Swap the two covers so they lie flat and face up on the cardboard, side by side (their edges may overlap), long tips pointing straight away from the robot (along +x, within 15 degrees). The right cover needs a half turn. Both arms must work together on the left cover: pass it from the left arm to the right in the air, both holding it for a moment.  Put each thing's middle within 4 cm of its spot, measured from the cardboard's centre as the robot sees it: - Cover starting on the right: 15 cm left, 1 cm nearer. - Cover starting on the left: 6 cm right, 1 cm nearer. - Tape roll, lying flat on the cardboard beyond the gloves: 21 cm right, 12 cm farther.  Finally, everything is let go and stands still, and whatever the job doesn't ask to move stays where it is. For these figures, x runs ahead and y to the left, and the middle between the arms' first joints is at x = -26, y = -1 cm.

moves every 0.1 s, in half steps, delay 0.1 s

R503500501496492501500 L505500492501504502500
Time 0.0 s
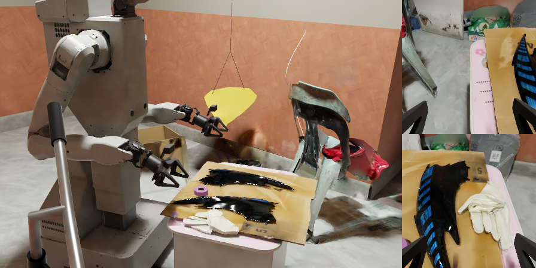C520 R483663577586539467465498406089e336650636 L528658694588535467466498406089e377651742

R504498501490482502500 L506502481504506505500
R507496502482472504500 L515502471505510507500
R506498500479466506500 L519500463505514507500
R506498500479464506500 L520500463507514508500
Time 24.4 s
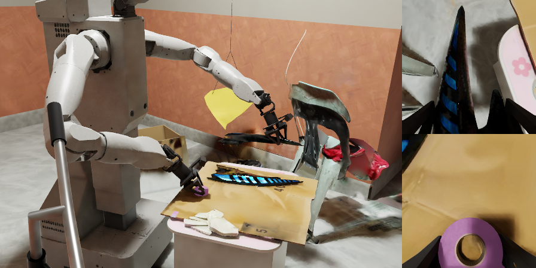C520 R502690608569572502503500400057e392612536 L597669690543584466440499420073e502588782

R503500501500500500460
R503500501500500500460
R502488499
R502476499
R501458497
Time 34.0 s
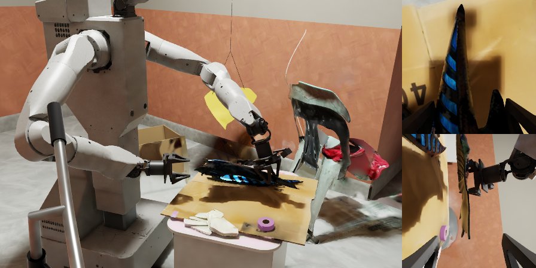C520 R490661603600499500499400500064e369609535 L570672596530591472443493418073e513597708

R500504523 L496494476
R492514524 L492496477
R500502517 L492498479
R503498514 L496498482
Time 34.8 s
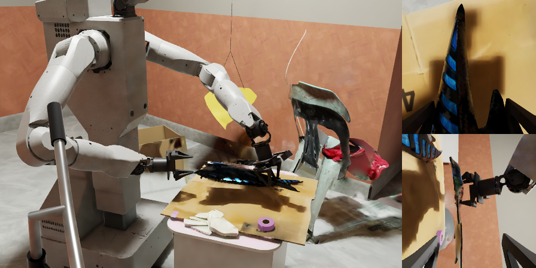C520 R491661608600499500499400500064e368615538 L569672590530591471443493418073e512597703

R498504501
hold
hold
R517500500
R533502498
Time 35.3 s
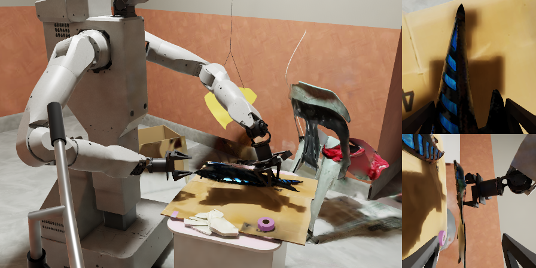C520 R491662609600500500500400500064e369616539 L569672590530591471443493418073e512597703

R546498503
R548494502
R540494500
R530496500e505516513
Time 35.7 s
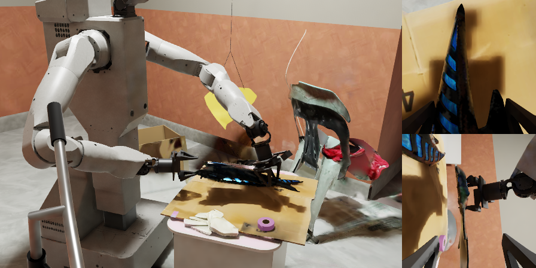C520 R498662609600500500500400500064e372618540 L569672590530591471443493418073e512597703

R525498499e500516513
R518500502497500499500
R511510507
R513504502
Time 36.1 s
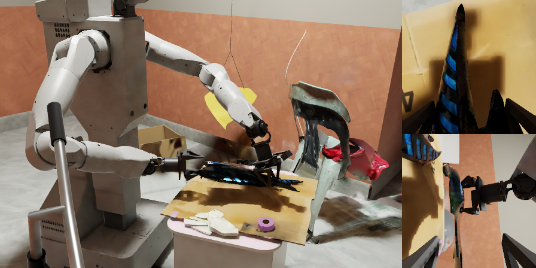C520 R503662609600500500500400501064e374620541 L569672590530591471443493418073e512597703

R511498500
R513496502
R515498501e497512510
R513498500500498500460e495512510
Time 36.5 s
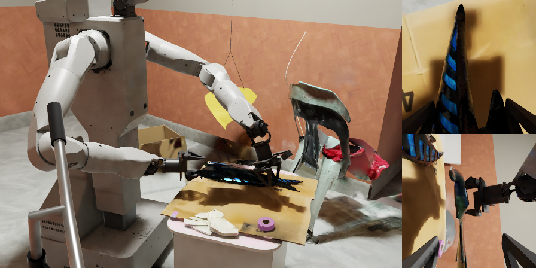C520 R505661609600500500500400501064e375621542 L569672590530591471443493418073e512597703

R504498501502500499460
R495508504501500502460
R496504501500500500470
R501498502499500498486
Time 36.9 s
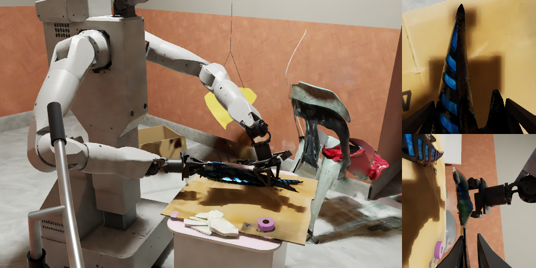C520 R506663608600501500501400501005e374622543 L568672590529591471443492418073e512597703

R501496502499500498495
R501494502
R500496500
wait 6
L500500500501500502518
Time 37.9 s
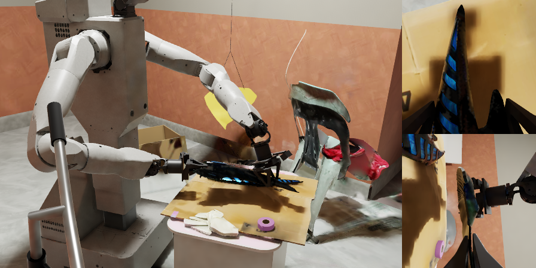C520 R506662608600501500501400501005e374622543 L568672589529591471443492418073e512597703

L500500500501500502518
L501500502501500502516
R500504500 L496502499
L494502500
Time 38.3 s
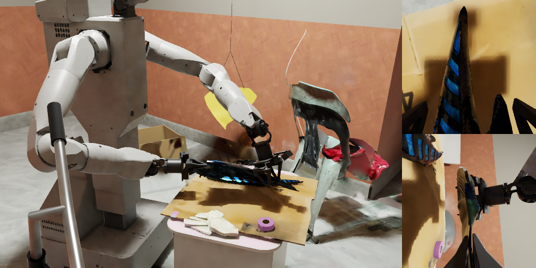C520 R505662609600500500500400501005e374622543 L569672590529591471443492418089e512597703

L496500499
hold
R497512491 L497484499
R493520481 L497466499
R491536469 L499444504
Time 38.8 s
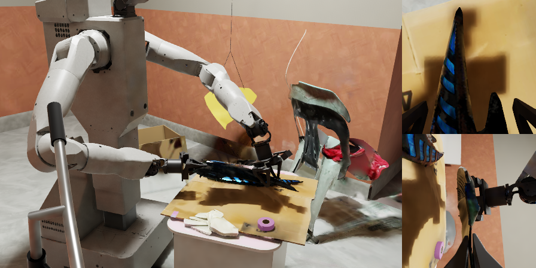C520 R505662609600499501499400500005e373622543 L567670589528592471443492419089e513596704

R487552458 L507430512
R491556463501502502496 L507442538498498494500
R494552477 L504458558496496489500
R498542490e490522521 L502480576495496487500
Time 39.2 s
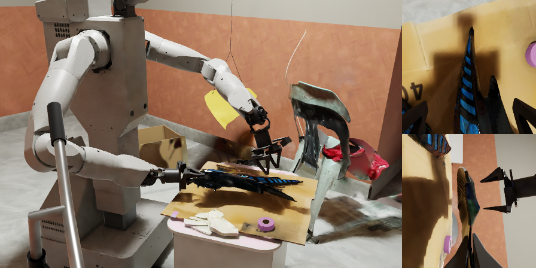C520 R502673602600500500500400501005e371623544 L567656593532589468443492418089e515592712

R502532499e492522520 L501498585496496489500
R503518503 L499504585496496489500
R499520503 L496504582496498489500
R500512500500502506514 L495502580496498489500
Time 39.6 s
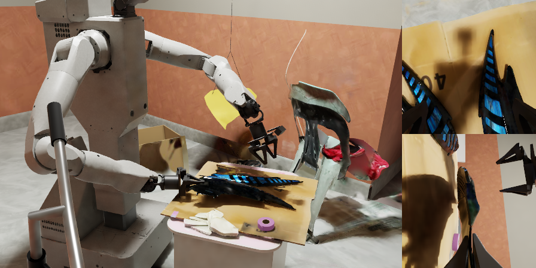C520 R502678602600500501500400500005e370625546 L567654607540585466443494418089e517592729

R503506497500502513509 L495502580496496489500
R505510496502502523519 L495502580496496489500
R507504495501500525512 L495502580496496489500
R505510492498500530517 L495502580496496489500
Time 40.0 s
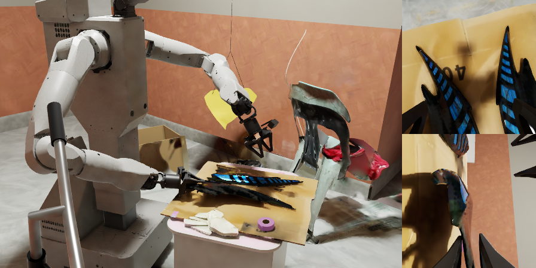C520 R503680603599513501513401500024e372624545 L566653621548580464444496417089e515592745

R507510491499502532512 L495502580496496489500
R508514493501502532507 L495502580496496489500
R509520495500500530500 L495502580496498489500
R504514494500500517500 L498502552498498494500e478510551
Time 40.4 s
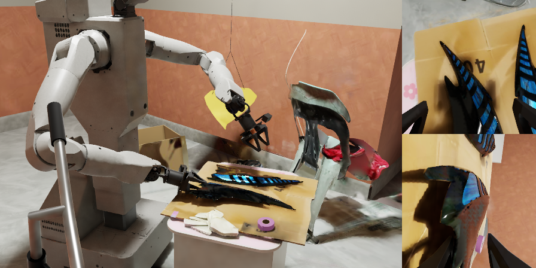C520 R504683603594535501535406500035e374621542 L565652635556574462446498416089e512591759

R504510494500502511500e499504503 L498502548498498494500e478512544
R501512496500502513500e498506505 L492504543497498492500
R497518499501502515500 L486506543498500494500
R497512503501500508500 L498508535
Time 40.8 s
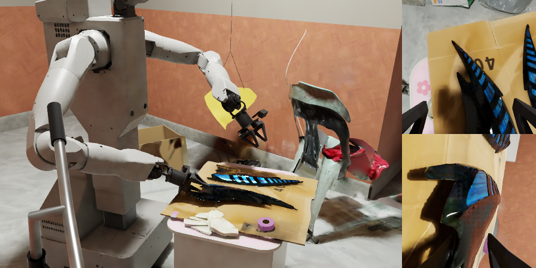C520 R504685601590543500543410500035e375620542 L564651643559570461446499416089e508592768

R499506503 L500504530499498496500
L498500524
L493502522499500496500
L498504524
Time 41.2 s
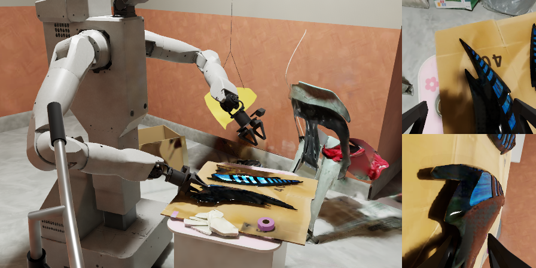C520 R504686601590544500544410500035e375620542 L564651647561568460446499416089e506591772

L500504523499498498500
L497504520e485510518
L496504518499498498500e485510518
L494508519499500498500
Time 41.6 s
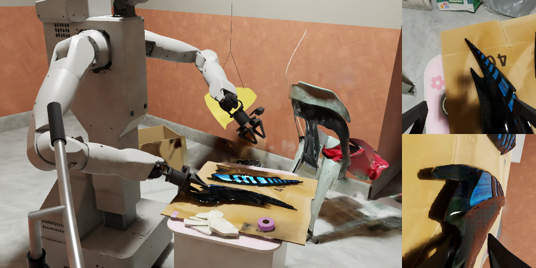C520 R504686602590544500544410500035e375620542 L564650651563567461447499415089e504591775

L494508513
Re493506505 L498504507
Re493506505 L499504503
L498504501
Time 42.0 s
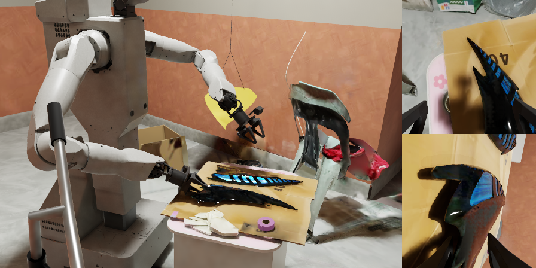C520 R505685601590544499544410500035e375621542 L564651652563566460447500415089e503592777

R498502501
hold
hold
hold
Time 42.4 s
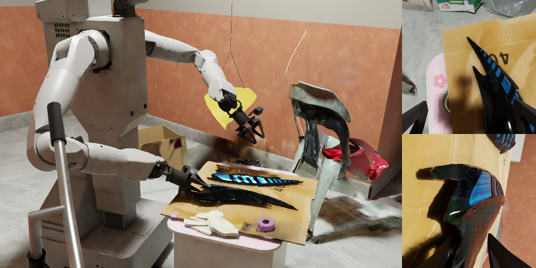C520 R505686601590544499544410500035e375621542 L564651652563567460447500415089e503592777

hold
hold
hold
R485498499
R466500500
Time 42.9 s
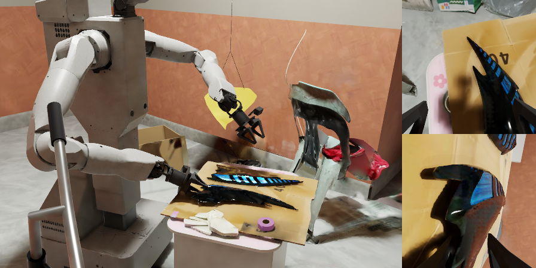C520 R504686602590544500544410500035e373620542 L564651652563567460447500415089e503592777

R442496500
R428496494
R428480494
R433468497
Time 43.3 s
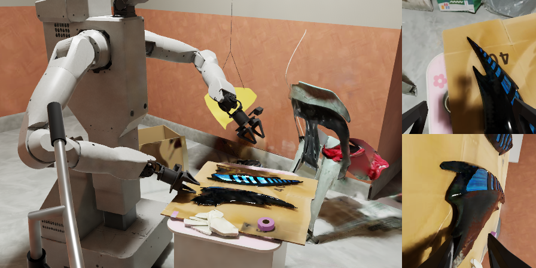C520 R493683602590543500543410500035e367616539 L564651652563567460447500415089e503592777

R444454499501500502540e453460483
R450448497501500502540e453460483
R465472498499500503540
R477498500499500503522
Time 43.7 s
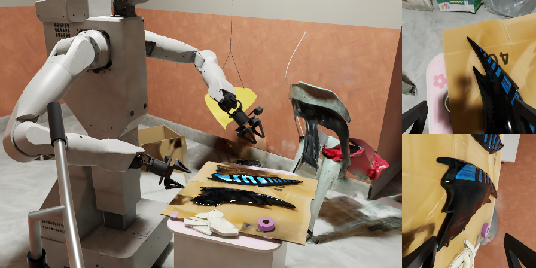C520 R484673602590543501543410500084e360610536 L564651652563567460447500415089e503592777

R493506498501502502510
R497506499
R497504499
R497504499
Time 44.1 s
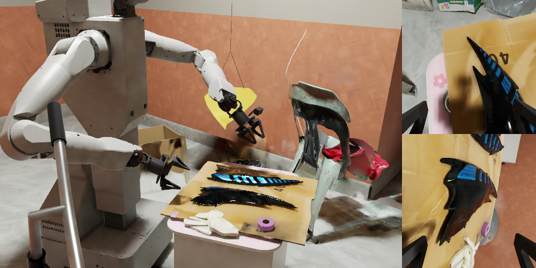C520 R484673602590543501543410500089e359608536 L564651652563567460447500415089e503592777

hold
hold
hold
hold
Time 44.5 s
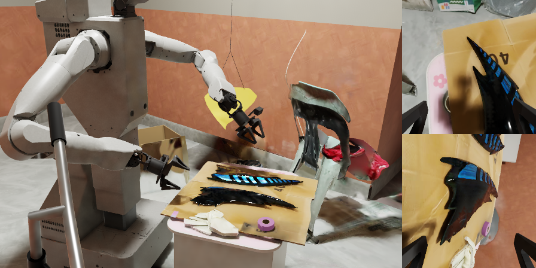C520 R483674602590543500543410500089e359609536 L564651652563567460447500415089e503592777

hold
hold
hold
hold
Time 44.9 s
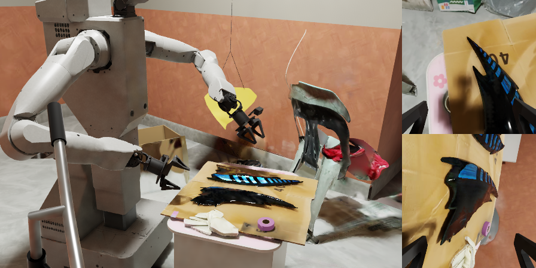C520 R483674602590543500543410499089e359609536 L564651652563567460447500415089e503592777

hold
hold
hold
hold
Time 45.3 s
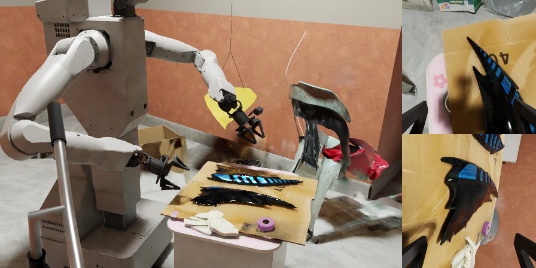C520 R483674602590544500544410499089e359609536 L564651652563567460447500415089e503592777

done
